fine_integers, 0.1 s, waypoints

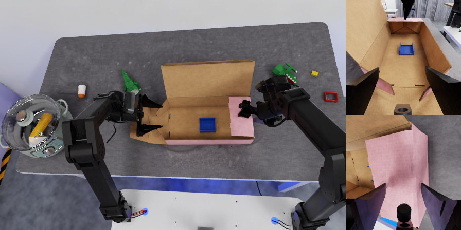R 345 -147 88, 13 48 -87, -10 -86 -49, 60. L 353 182 90, 4 -95 -32, -100 -5 1, 80. Camera -13 2 944, 40 14 -91, 4 -99 -13
34547,-14748,8773,-26235,1840,-1419,6028,35280,18179,9004,14898,-14105,10597,7977

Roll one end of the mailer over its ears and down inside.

34474,-14894,8078,-27425,1677,-1281,6012,35261,18222,8625,14973,-14337,10411,7996
